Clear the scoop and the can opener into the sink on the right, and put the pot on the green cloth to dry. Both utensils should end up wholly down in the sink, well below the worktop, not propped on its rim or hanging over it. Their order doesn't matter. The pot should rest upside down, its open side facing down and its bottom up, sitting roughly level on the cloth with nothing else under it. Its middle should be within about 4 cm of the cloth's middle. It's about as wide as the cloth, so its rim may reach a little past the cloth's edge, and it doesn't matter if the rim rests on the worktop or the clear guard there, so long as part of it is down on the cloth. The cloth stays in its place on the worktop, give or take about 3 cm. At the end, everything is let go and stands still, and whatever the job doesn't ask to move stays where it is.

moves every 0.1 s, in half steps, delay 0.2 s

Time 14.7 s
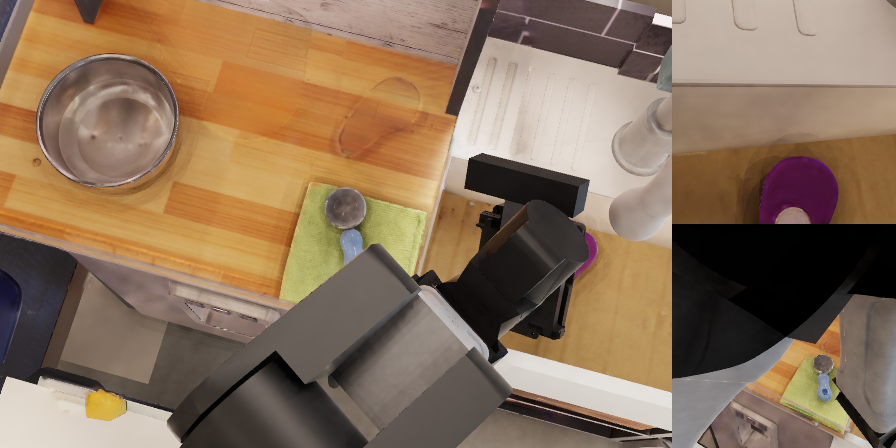C576 R548714286555572543583460462023

hold
R500500500500500500514
R500498500500500500509
R500498500500500500509
hold
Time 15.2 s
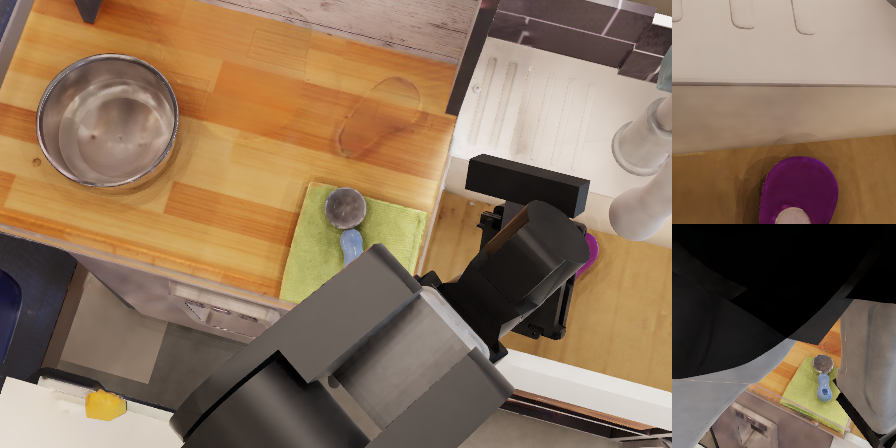C576 R548714286555571543583459462029

R494484501
R490470500
R484446500
R478422499
R471406499
R462408497
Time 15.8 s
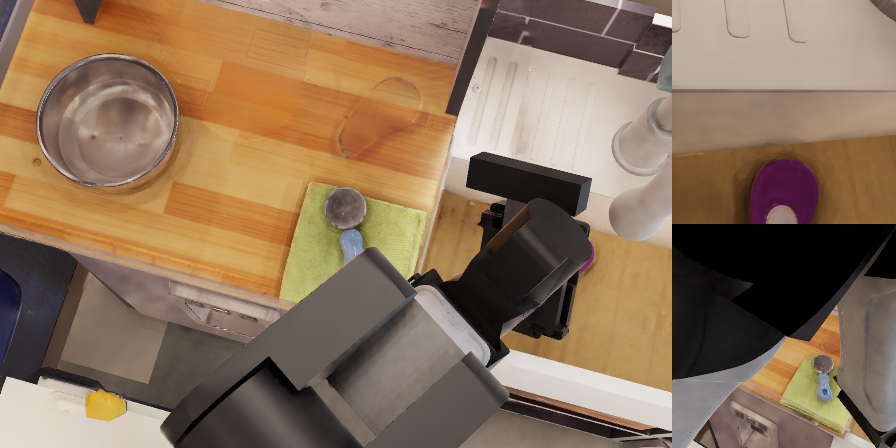C576 R548709287555571544583459462031

R447416492495502505500
R438424483492504508500
R425424478491504512500
R418420474490502514500
R409434466491494520500
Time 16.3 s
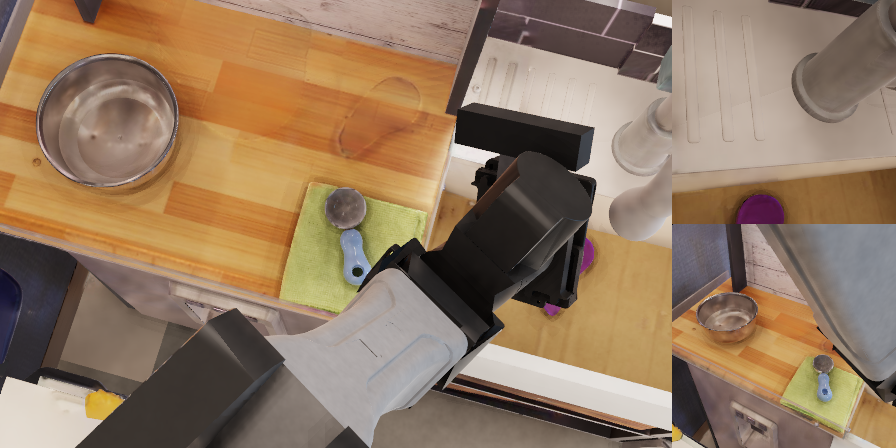C576 R544688291557567548582457462031

R403452459492488527500
R407476458491486529500
R396496453492478535500
R387508449493472539500
R404516455492476533500
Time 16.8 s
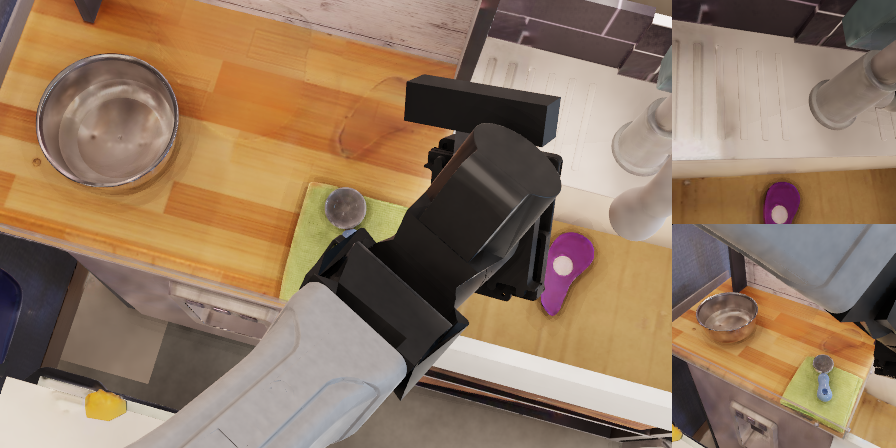C576 R533674289550570551587463467031

R403514457494472535500
R403510457494470535500
R417510460495474530500
R417508462496474528500
R420508465496476526500
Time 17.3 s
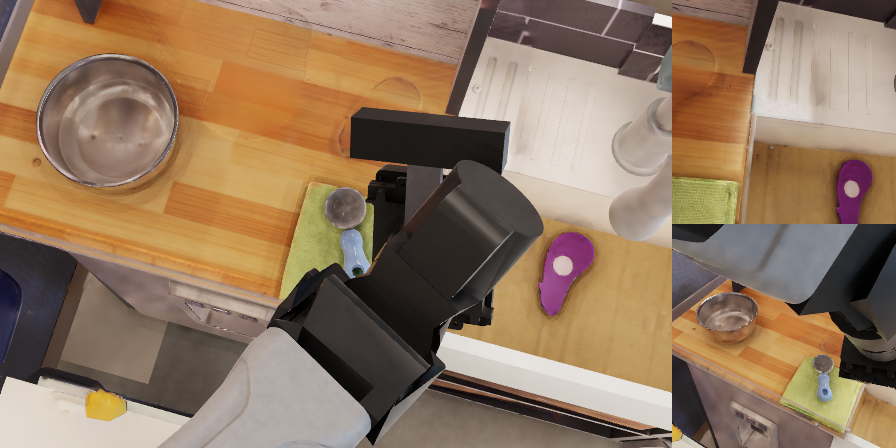C576 R519673284528577557596479482031

R422508463496476526500
R428508465496480524500
R438508467497482522500
R443508470498486518500
R449508472496488516500
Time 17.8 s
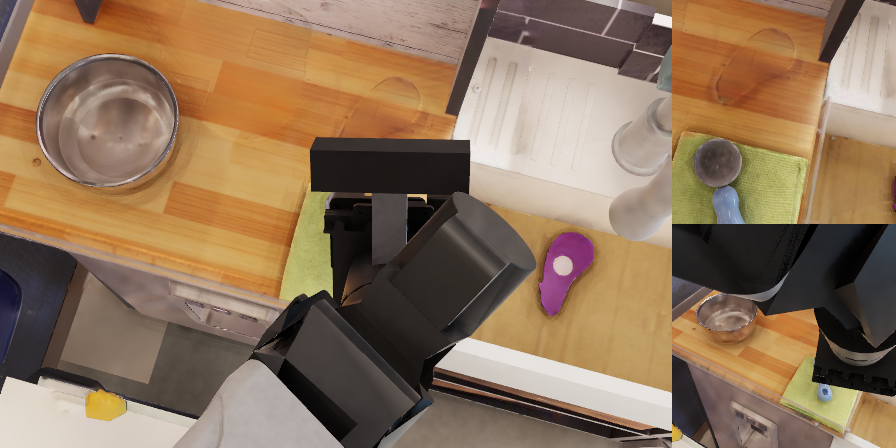C576 R510672281511579560599490495031

R453506474497488514500
R456504475497490514500
R458504476497490514500
R462504477497492512500
R470502481498494510500
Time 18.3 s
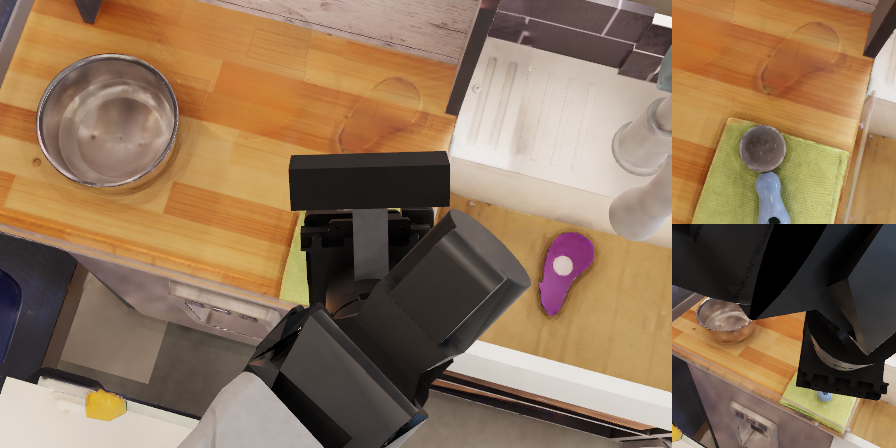C576 R504672279501579561600497502031

R475502484499496506500
R479502485
R481500485
R481502485
R483504486
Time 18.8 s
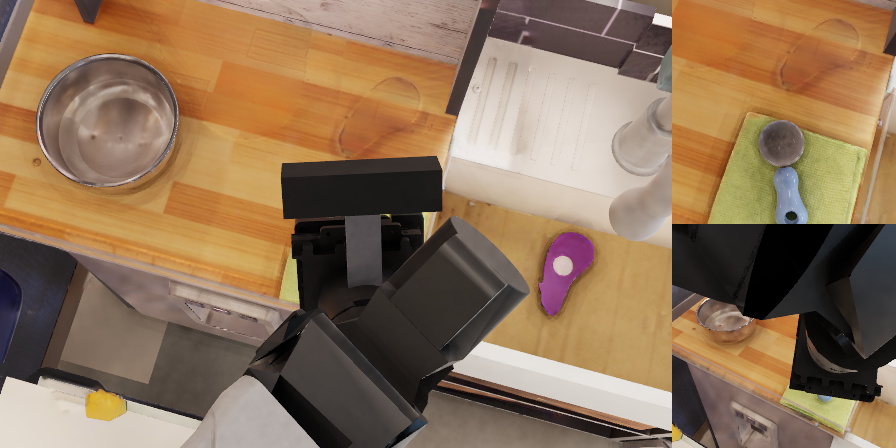C576 R502672278498579561600500504031

R488506489
R493504494
hold
hold
hold
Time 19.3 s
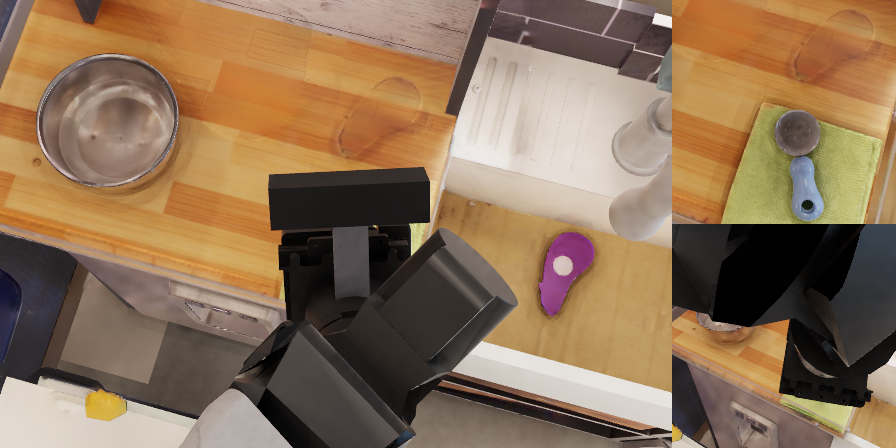C576 R500672276496580560600502505031

hold
R506504520500496500509
R507510539500490500509
R512518564500484500505
R517518584503478497500
R522506573508482494500
R525506561510486492500
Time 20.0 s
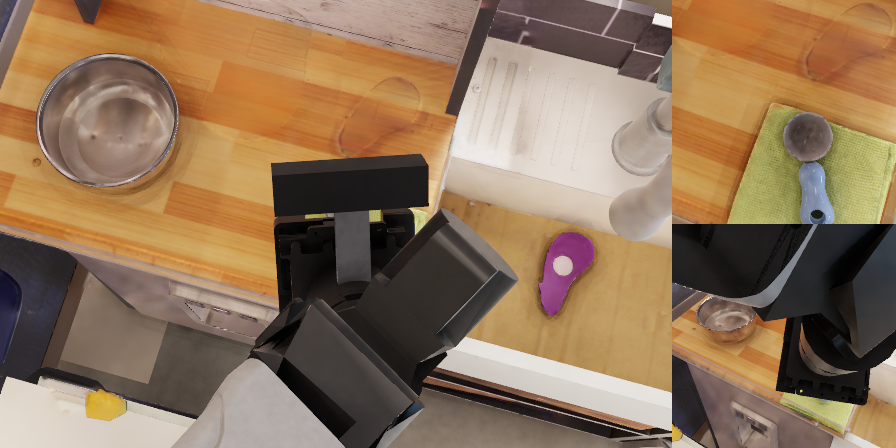C576 R499676279491582557599505509041

R521514550508490494500
R519526541507490496500
R516530537505492495500
R516518528508494494500
R513518522505496495500
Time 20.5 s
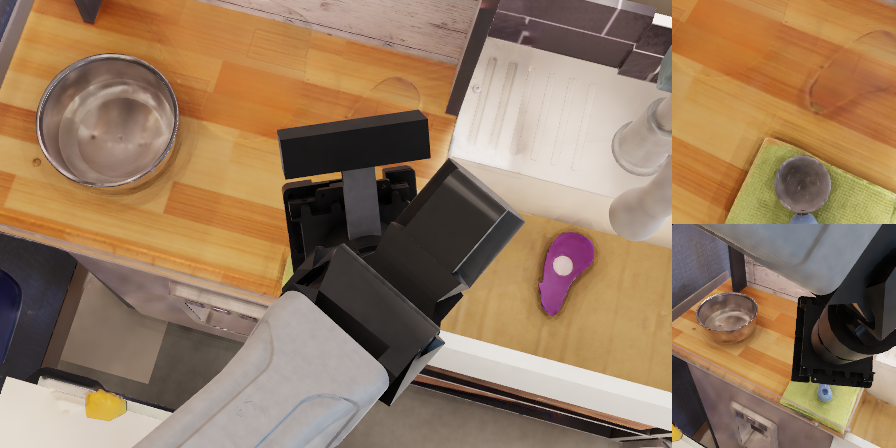C576 R501680287487581557599505516040

R508522516505496497500
R504528509
R501532506
R501530506
R504526507
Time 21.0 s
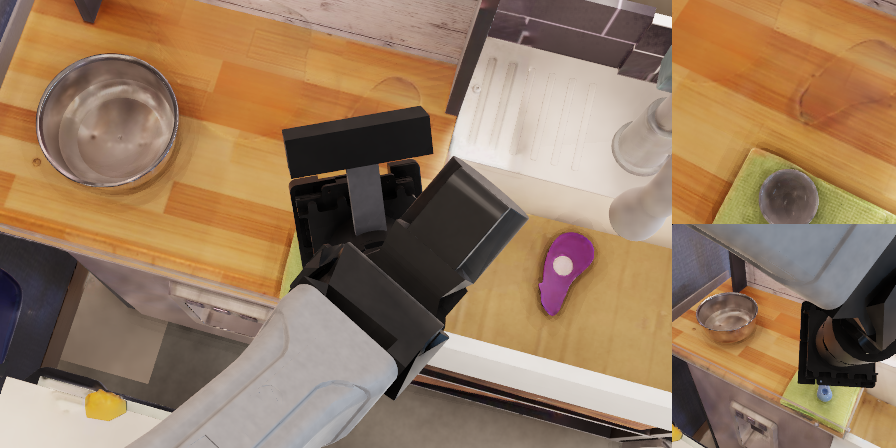C576 R502683288487580559598502518040

R504526507
R504524507
R503520507
R504516507
R504512507
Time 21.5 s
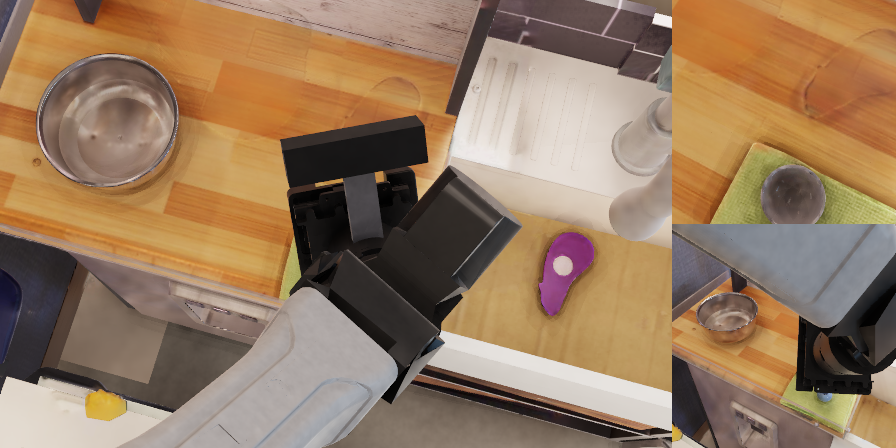C576 R502686288487580559598502519040

R504512507
R503512505
R503512505
R501510504
R501506504
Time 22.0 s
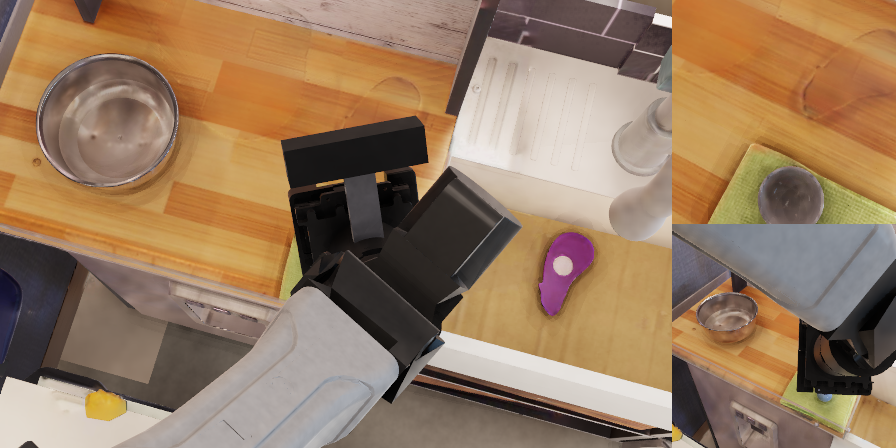C576 R502687289487580559598502519040

hold
hold
hold
hold
hold
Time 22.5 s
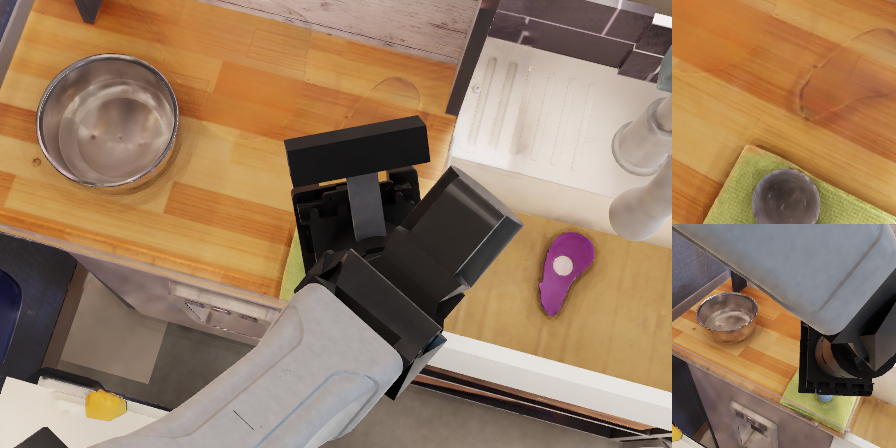C576 R502688289487579559598502519040

R499500498498500500460
R499498498498500500460
R500498498500500500474
R500498498498502500483
R500498498498502500483
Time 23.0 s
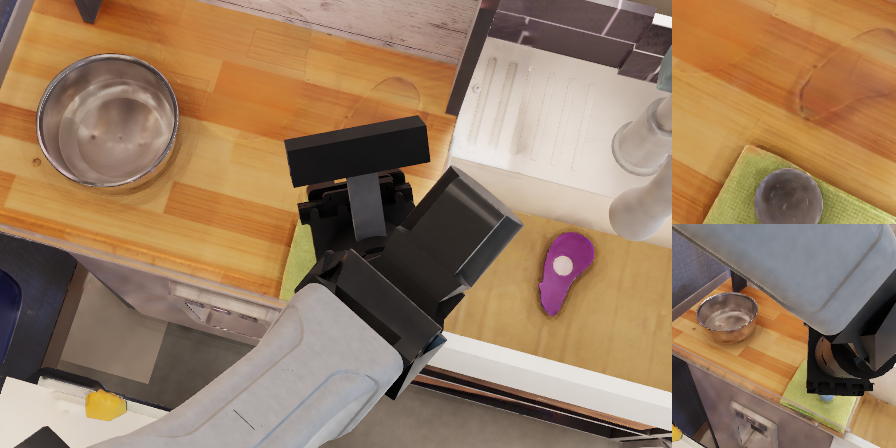C576 R502688289487579559598502519018

R500498498500500500483
R503488497
R505476497
R507458497
R511442498
R514432501
R517428506505500495490
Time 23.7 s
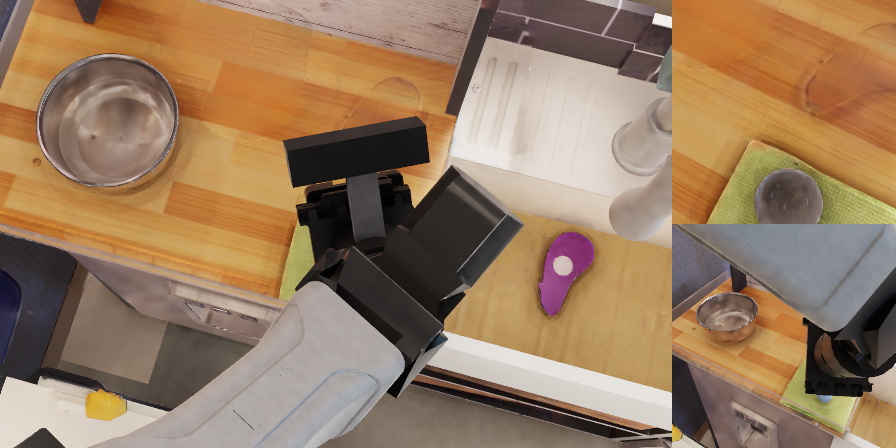C576 R502687288485580558598504519018

R513446505
R508464502
R506476501
R505478503
R509478506
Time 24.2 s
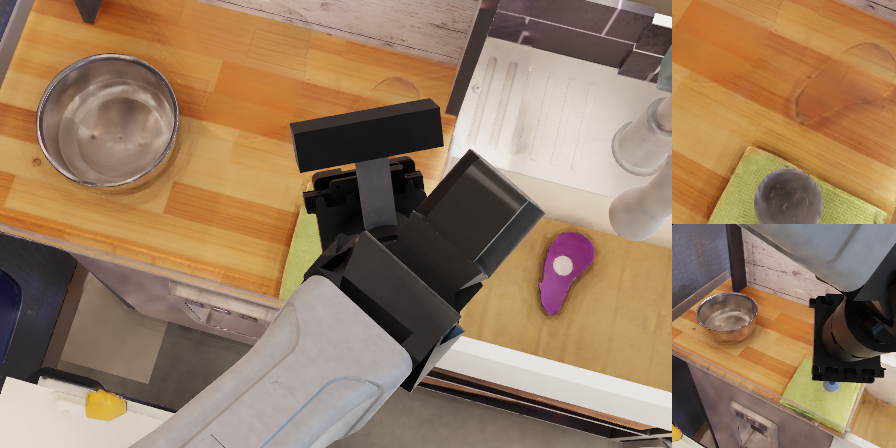C576 R503680288486581558598503519018

R510476509505500495490
R510478509505500495490
R508480508505500497490
R505490505
hold
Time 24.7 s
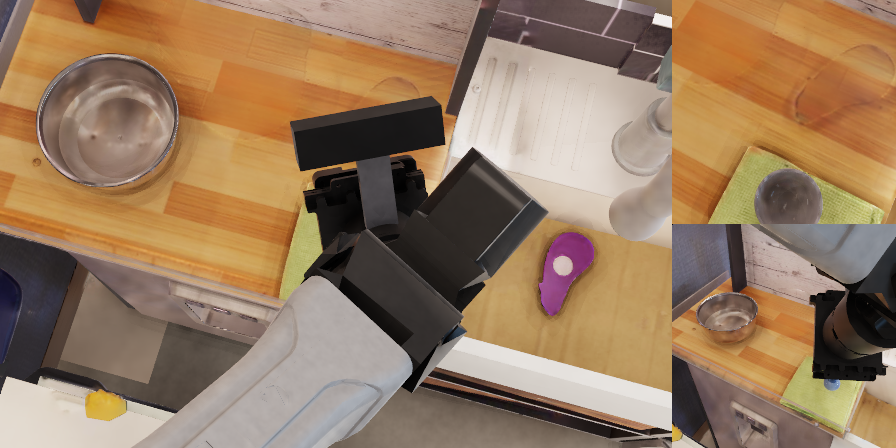C576 R504678288486580558598502519018

R496504499
R496504499
R498504500
R498504500
R498504500
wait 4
R514504501501508496490
R528504503502518492490
R552506506503530486490
R572508507505542481490
R583512505504550476490
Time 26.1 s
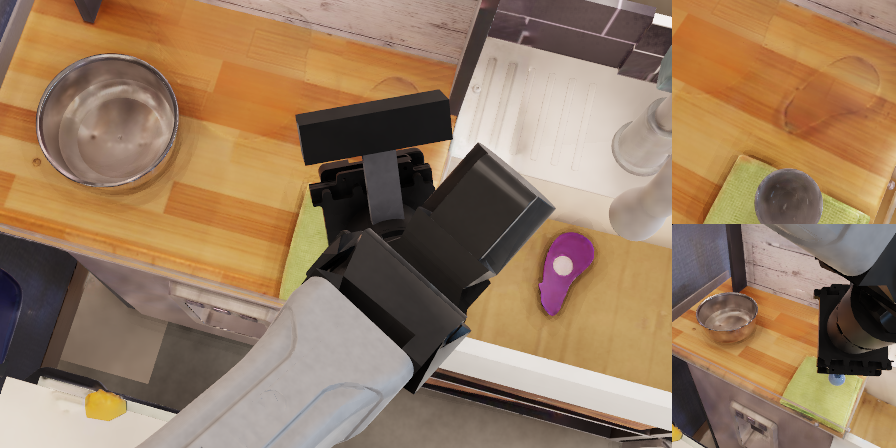C576 R506677290489579560599501517018

R589514505504554476490
R593518506504556476490
R597522506506556477490
R596542502503552478490
R593558497503546480490
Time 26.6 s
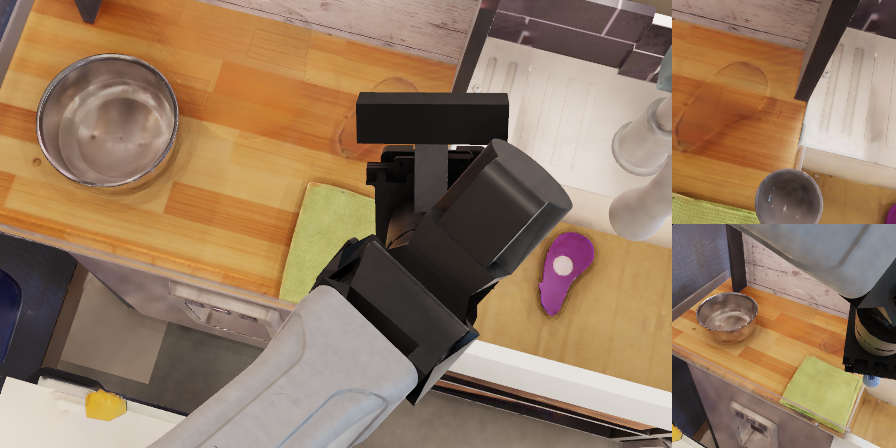C576 R519677292515577562599487491018

R575552495502536484490
R561558492503526488490
R553558494504518491490
R546564495504512493490
R537570492501508496490
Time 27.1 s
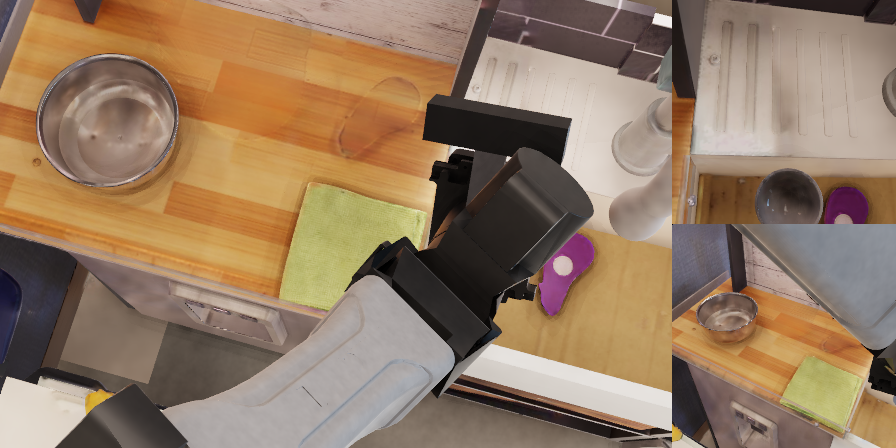C576 R533688292534574558593479471018

R529566492501506496490
R524560495501504494490
R519556498503502495490
R515556497
R511554496
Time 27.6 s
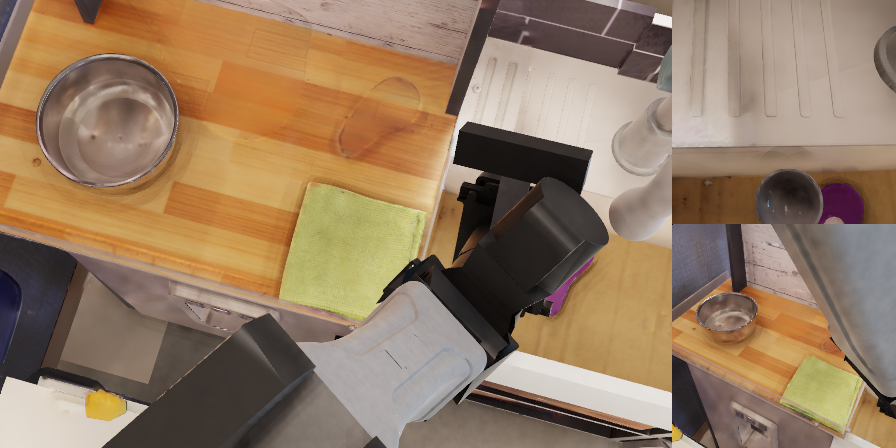C576 R538699291536574556592479468018

R510550494
R507538496
R507530496
R505526495
R503528495
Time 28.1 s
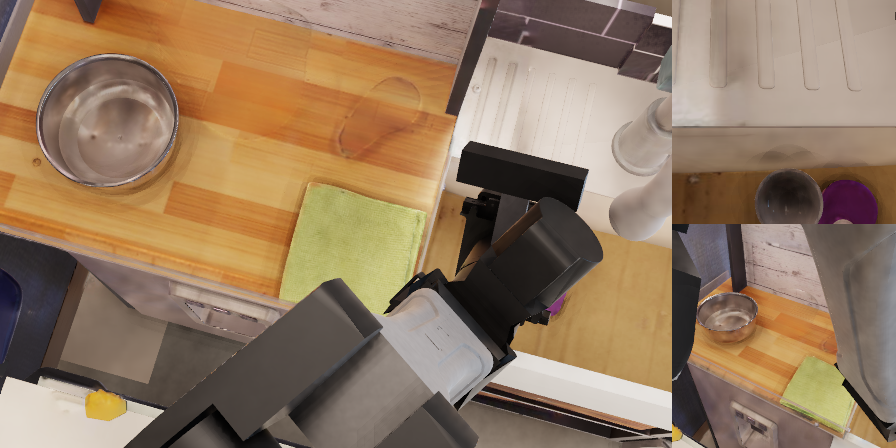C576 R539708291537574557592479467018

R502530492
R500532492
R500530492
R502528492
R500520492
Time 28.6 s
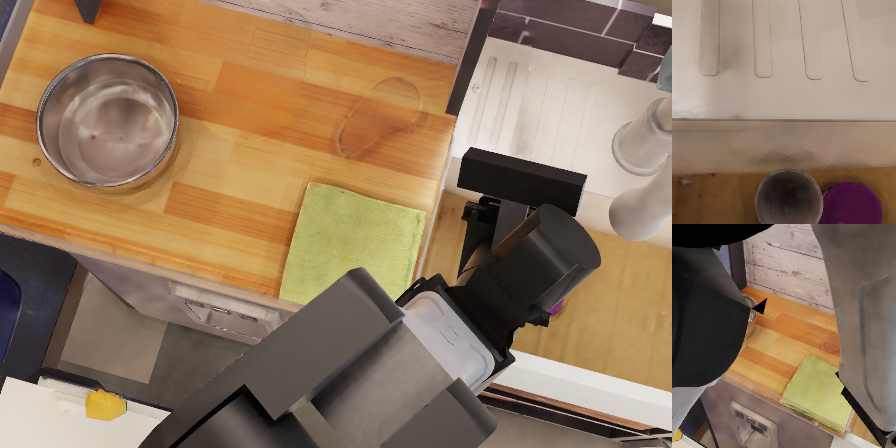C576 R540711291538573557592478467018

R501514494
R501510494
R499512494
R499512494
R499512494
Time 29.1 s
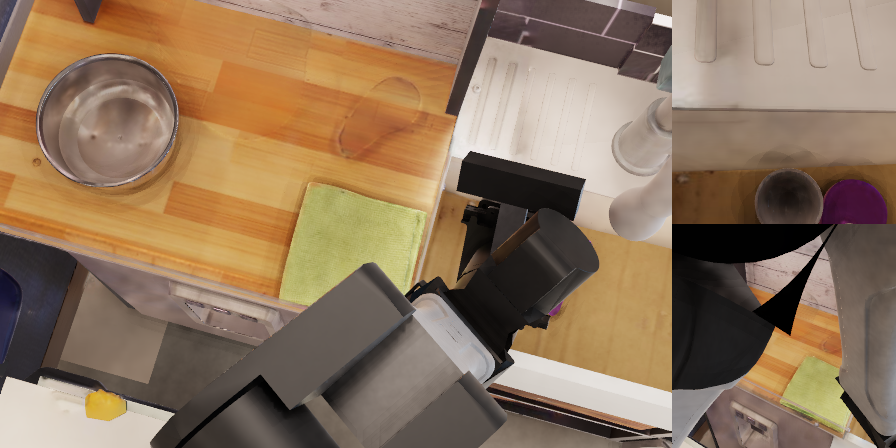C576 R540712291538573557592478467018

R497512493
R496510493
R497506495
hold
hold
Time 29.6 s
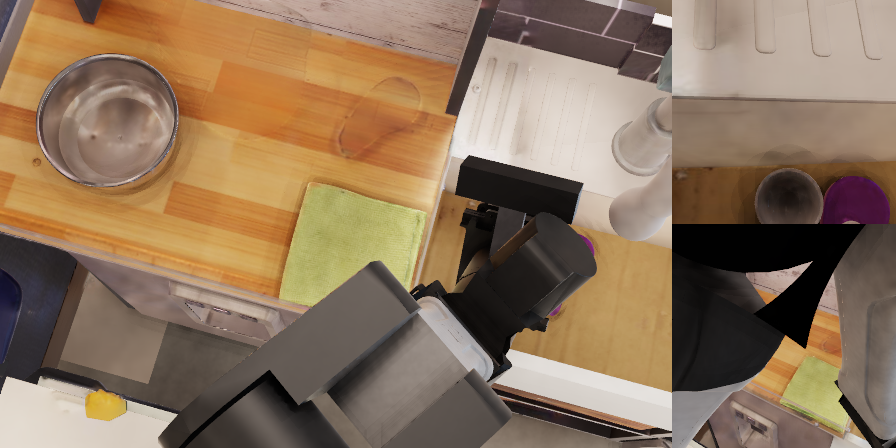C576 R540714291538573557592478467018

hold
R500498498498502500514
R500498498498502500511
R500498498498502500511
hold
R498484500
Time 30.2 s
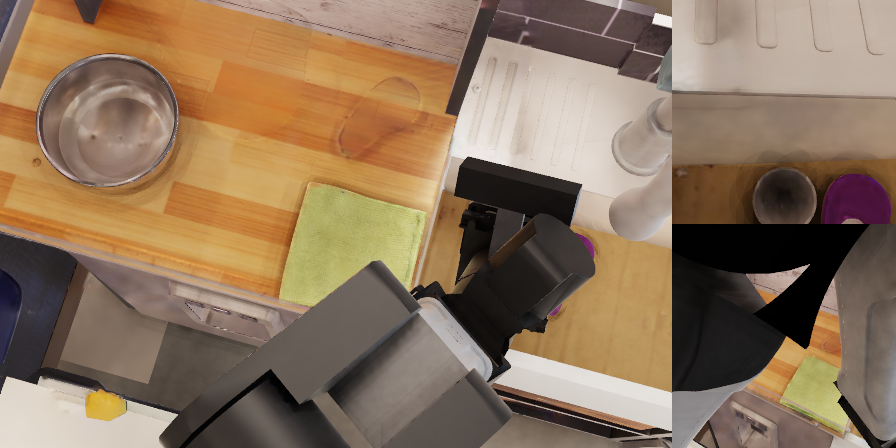C576 R540714291538573557592478467029

R494470501
R491446502
R488420505
R488402507
R482400508
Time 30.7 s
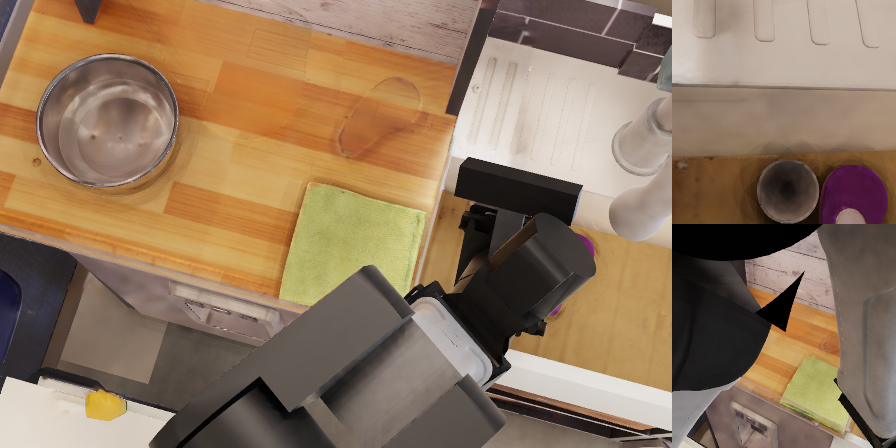C576 R540712290538574555592478467029

R469406503
R460410497499500506500
R448406494498502508500
R442400493498502508500
R419408495495506513500
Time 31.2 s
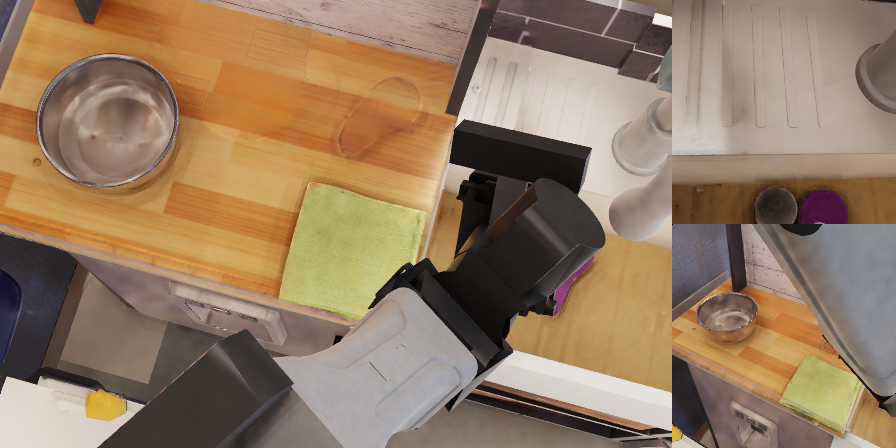C576 R538693291540571558591476467029

R400422497493508519500
R391446501492510525500
R393464500492514527500
R410476497492516525500
R413478496492518525500
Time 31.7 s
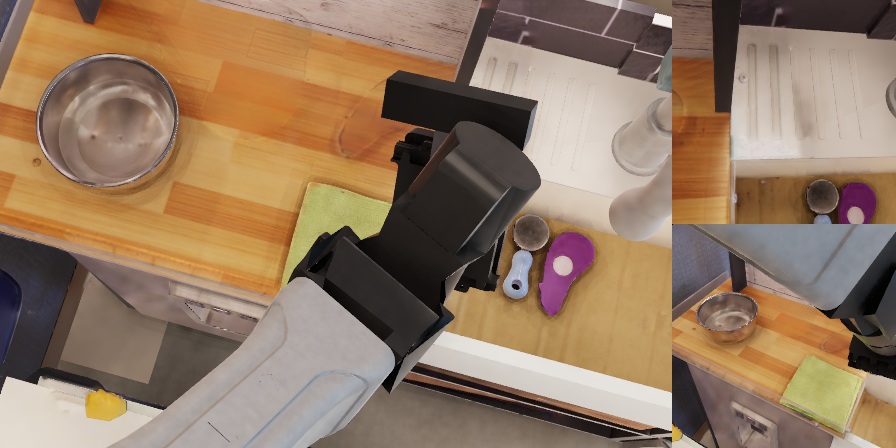C576 R522678293535575556593481468029

R414474500494518523500
R419468504497518522500
R416466507499518520500
R414466507499520522500
R418466507499518520500
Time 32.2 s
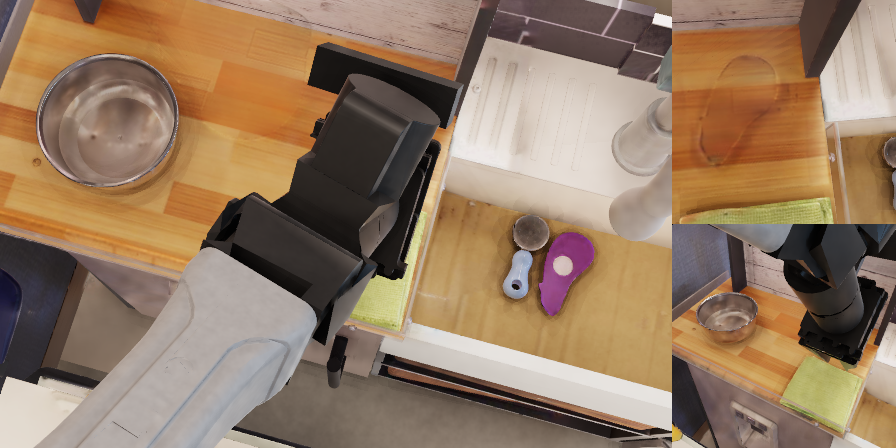C576 R504677293527583549593492463029

R416466507499518522500
R416466509499520522500
R418466507499518520500
R414466508499518520500
R414466508499520520500
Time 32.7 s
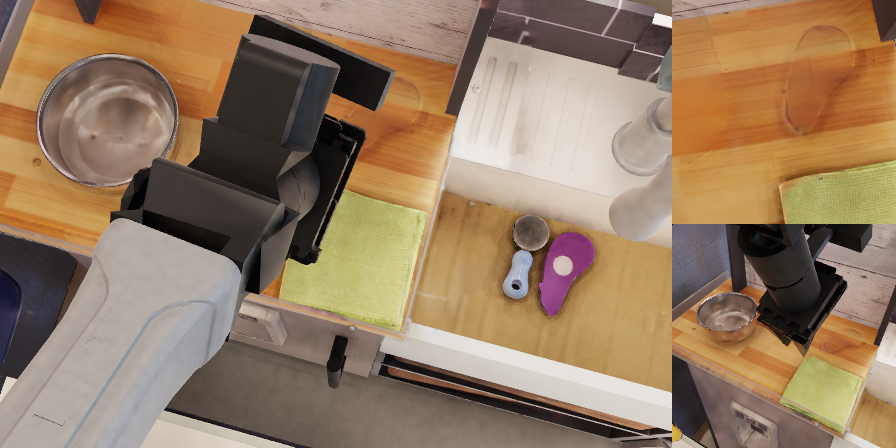C576 R488675295519588544590502457029

R418466507499520520500
R418466509499520520500
R424468509499518520500
R430472508500516518500
R441476507498516516500
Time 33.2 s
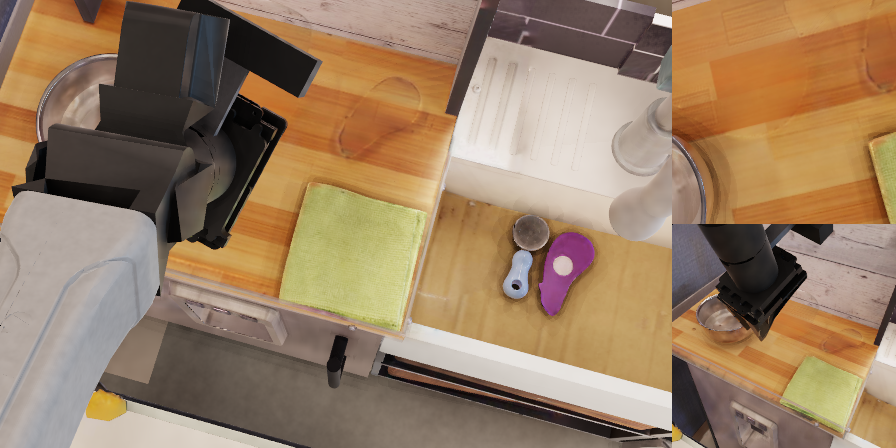C576 R471672297512591540586510451029

R450480505499514514500
R458482504499512514500
R466484504499510512500
R470486505498508510500
R472486506498506508500
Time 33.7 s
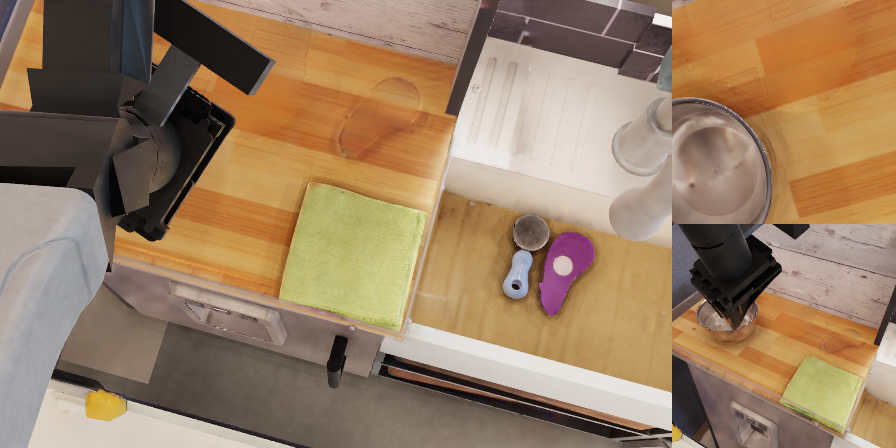C576 R462670298508592539582516445029

R471486508500504508500
R474486506500504508500
R474486506500504508500
R478486505501504506500
R482486506501502506500
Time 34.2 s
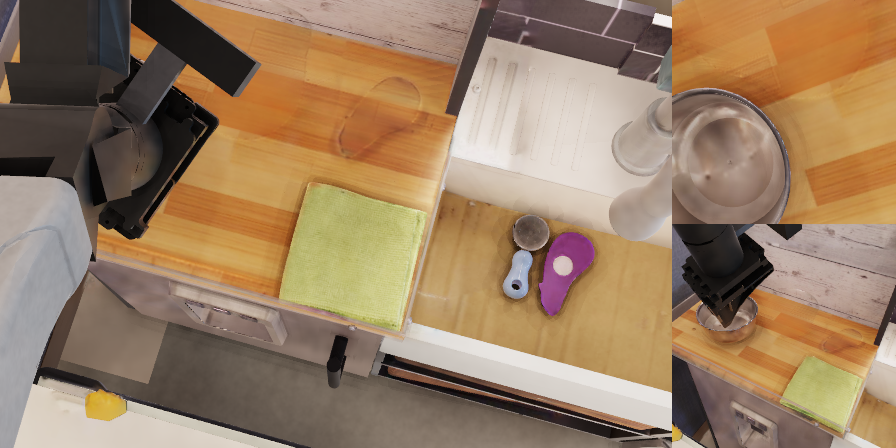C576 R458670298507593537580517443029

R488488505
R490488506
R490488506
R490486506
R491488504
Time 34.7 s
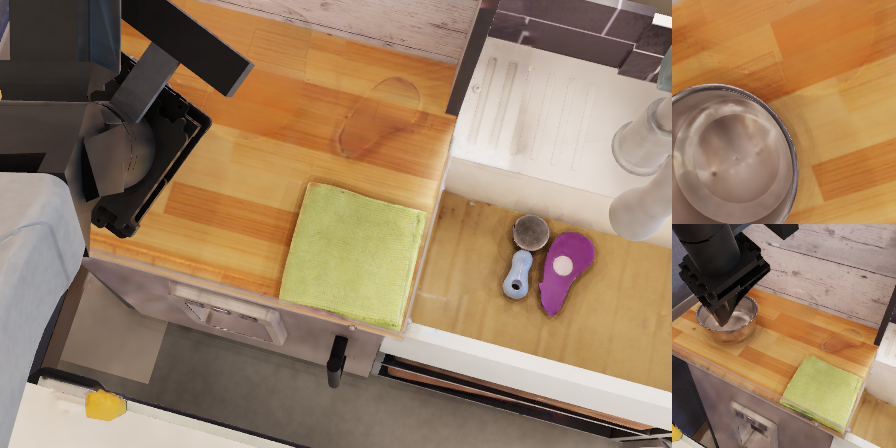C576 R457670298506593537580518442029

R493494503
R494500499
R497500497
hold
hold
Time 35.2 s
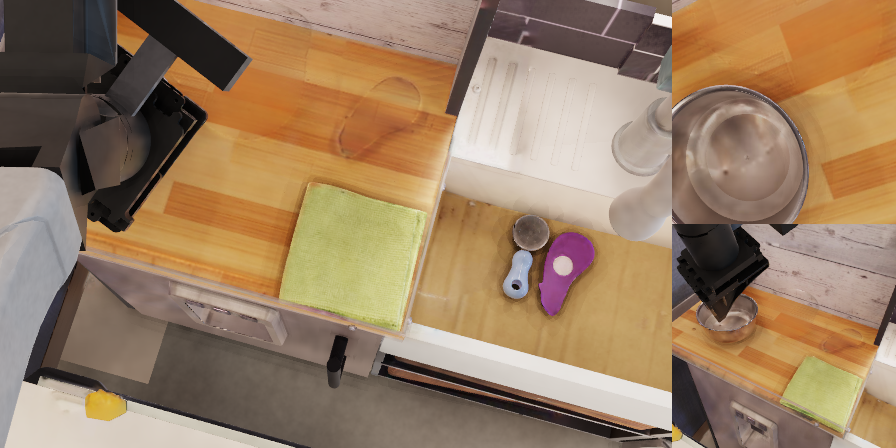C576 R456668299504593538579520442029

hold
hold
R509508512500500500513
R518518527500500500513
R529534542500500500508
R535542551
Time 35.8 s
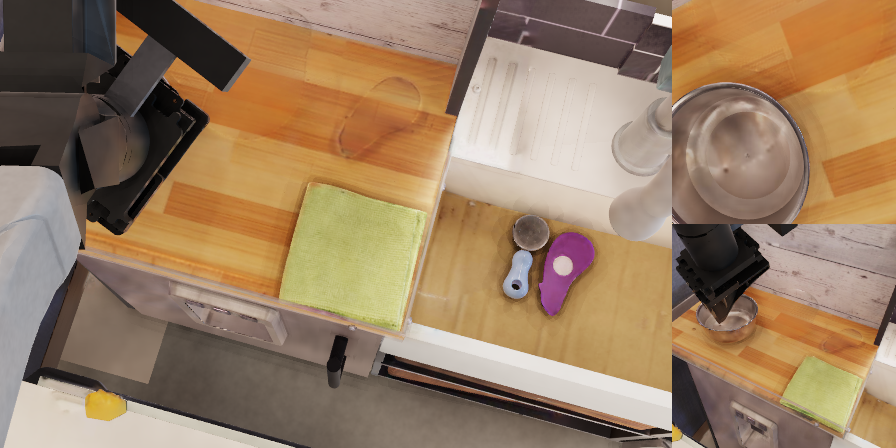C576 R456669299504593537579520442039

R529528542507498497500
R520524536509498498500
R513524532511496498500
R512522526509498498500
R512532517505498497500
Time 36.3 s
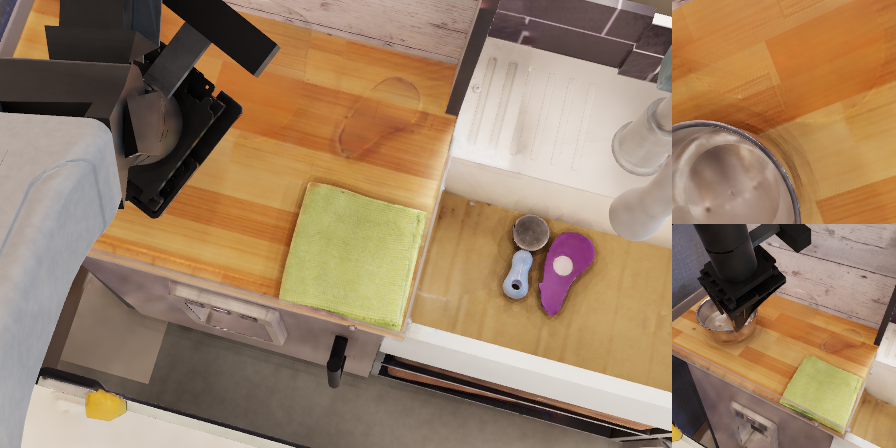C576 R459676304504594534578519440043

R510534509
R510536502
R509538498
R509534496
R509532498
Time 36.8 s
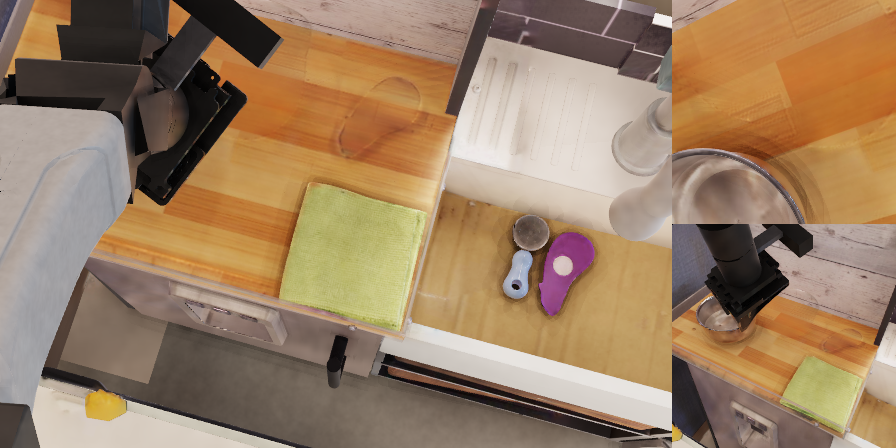C576 R460680308504593537578520441043

R509530498
R509530496
R509532496
R509528496
R510522494
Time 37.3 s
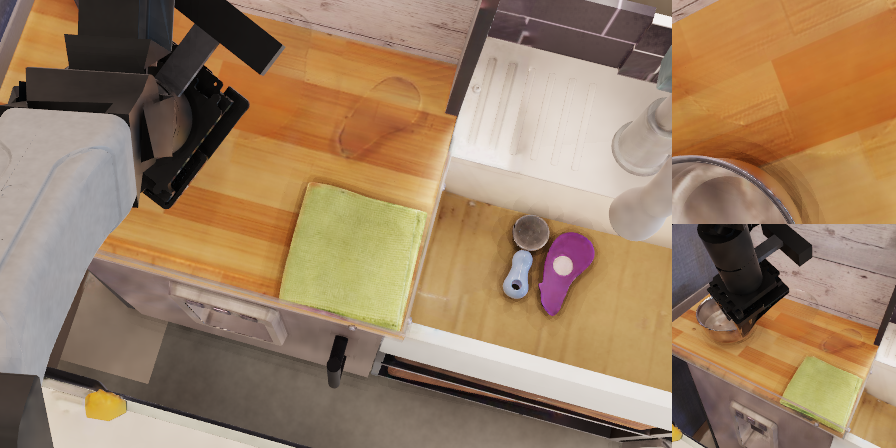C576 R460683308504593537578520441043

R508518494
R508516492
R508516492
R508516492
R508512492
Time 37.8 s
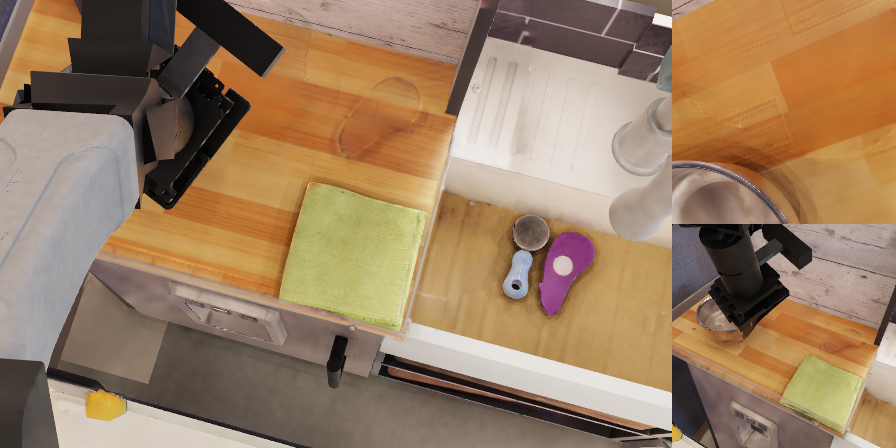C576 R460685309504593538579521442043

R507508496
R504502499
hold
hold
hold
